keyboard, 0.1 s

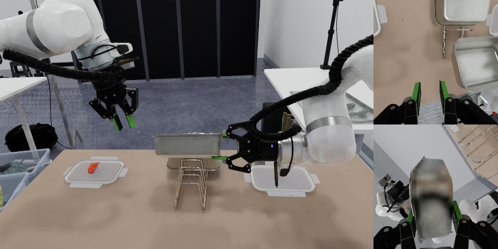R 59 364 629, -99 0 11, -7 81 -58, 56. L -186 293 654, 23 97 -2, 97 -23 -11, 35. Camera 557, -2 42 91, 100 5 0

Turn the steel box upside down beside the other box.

R> k2 x40 L> a6 r1
